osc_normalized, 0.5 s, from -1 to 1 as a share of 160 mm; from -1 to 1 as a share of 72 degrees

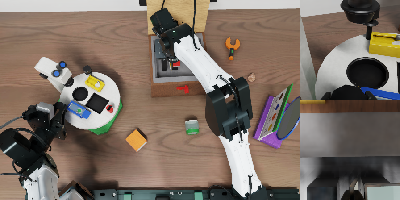R 513 -31 91, 40 -1 -92, 3 -100 2, 3. L 277 318 164, 93 -27 -26, -27 -96 0, 25. Camera 19 23 914, 35 2 -94, 0 -100 -2

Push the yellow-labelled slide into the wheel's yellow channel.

[-0.041, -0.018, 0.043, -0.014, 0.027, -0.003, 1.00, 0.000, 0.000, 0.000, 0.000, 0.000, 0.000, 0.55]
